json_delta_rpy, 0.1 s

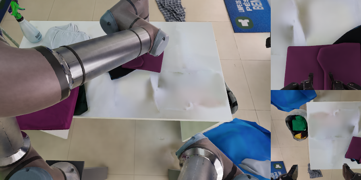R 371 -375 409, 45 1 -89, 1 100 1, 88. L 580 -13 102, -1 -9 -100, 12 99 -9, 32. Camera 76 -3 749, 41 3 -91, 3 -100 -2

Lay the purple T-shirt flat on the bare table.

{"left": {"position": {"x": 0.5, "y": 0.1, "z": -0.9}}}
